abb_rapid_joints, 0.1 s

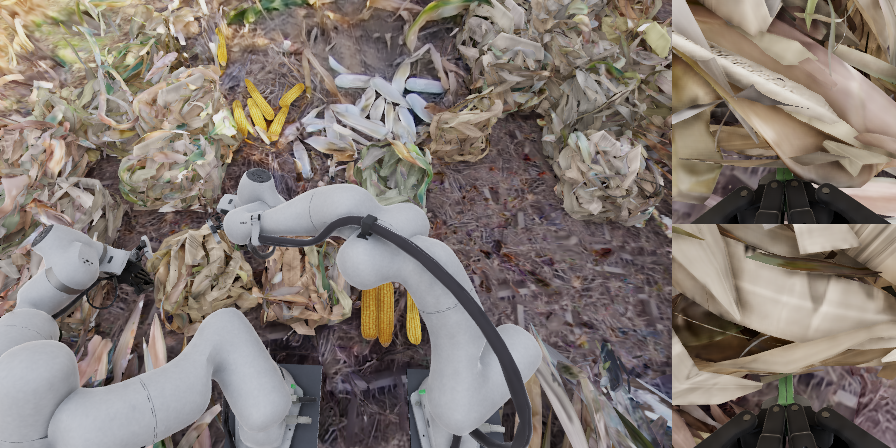R joints 38 51 17 -83 11 142 -85, 431 398 155, -15 35 -93, 81 58 9, 0. L joints -52 -55 109 -122 40 112 85, 271 614 178, 1 -43 -90, -79 -55 25, 1. Camera -154 38 1245, 53 3 -85, 4 -100 -1
T_ROB_R: MoveAbsJ [38.3,51.4,17.2,-82.6,11.3,141.8,-84.9], vmax, fine, tool0;
T_ROB_R: g_MoveTo 0.0;
T_ROB_L: MoveAbsJ [-52.0,-55.4,108.9,-121.8,40.0,111.7,85.3], vmax, fine, tool0;
T_ROB_L: g_MoveTo 0.6;

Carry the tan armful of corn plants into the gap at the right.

T_ROB_R: MoveAbsJ [35.8,51.3,18.5,-84.9,13.2,143.3,-88.6], vmax, fine, tool0;
T_ROB_R: g_MoveTo 0.4;
T_ROB_L: MoveAbsJ [-50.7,-57.0,110.5,-121.6,40.1,113.4,86.9], vmax, fine, tool0;
T_ROB_L: g_MoveTo 0.1;
